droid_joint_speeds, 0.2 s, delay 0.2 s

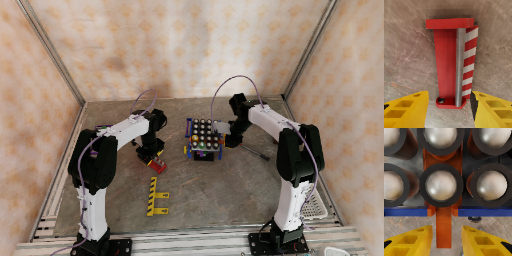R joints 13 113 89 -56 -14 -70, 390 -173 96, 10 27 -96, 99 -11 7, 29. L joints -21 118 88 -63 -1 -73, 341 154 55, -4 3 -100, 76 -65 -5, 44. Camera -119 16 833, 62 -4 -78, -5 -100 2

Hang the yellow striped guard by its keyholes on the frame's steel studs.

[-0.02, -0.01, 0.10, -0.11, 0.00, -0.02, 0.68, -0.26, -0.36, -0.39, 0.06, -0.09, 0.17, 0.52]
